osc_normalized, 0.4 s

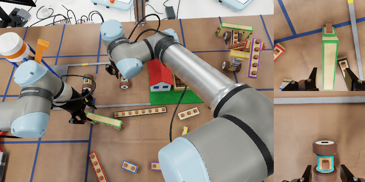R 612 86 75, 0 0 -100, 3 -100 0, 48. L 403 204 137, -8 -27 -96, 97 -26 0, 48. Camera 192 -19 828, 41 5 -91, 0 -100 -5

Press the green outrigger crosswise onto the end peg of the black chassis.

[0.000, 0.000, 0.000, 0.000, 0.000, 0.000, -0.10, -0.001, -0.017, -0.084, -0.002, 0.004, 0.002, -0.09]
